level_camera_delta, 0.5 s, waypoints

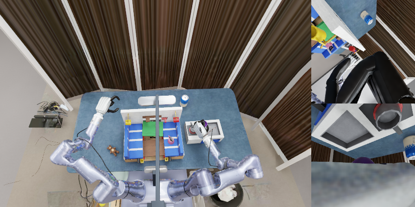R 343 1181 525, 46 65 61, -82 3 58, 48, tips -20 88 129, -33 127 146, -31 77 88, -46 80 76, -61 81 63. L -241 1012 589, 87 45 22, 11 -61 78, 51, tips 21 88 122, 42 131 141, 32 81 73, 48 82 65, 64 82 55. Camera 1389, 0 86 51, 100 0 0

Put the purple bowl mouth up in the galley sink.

R574569508490513501452t500500500i500500500m500500500l500500500 L500500500500500500504t500500500i500500500m500500500
